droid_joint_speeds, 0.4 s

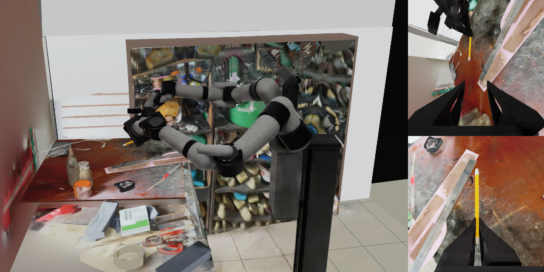R joints -51 52 -27 -87 21 47 -71, 610 -257 66, 25 53 -81, 82 -56 -12, 5. L joints -55 34 -39 -98 -5 -4 -56, 602 -43 143, 31 -72 -62, -61 35 -71, 44. Torso joints 709. Base. Camera 328 1570 740, 1 -94 -34, -100 -1 0

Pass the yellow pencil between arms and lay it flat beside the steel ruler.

[0.20, 0.09, 0.16, 0.30, -0.17, -0.43, 0.08, 1.00, 0.00, 0.02, 0.00, -0.01, 0.01, 0.00, 0.00, 0.50, 0.000, 0.000, 0.000, 0.000]
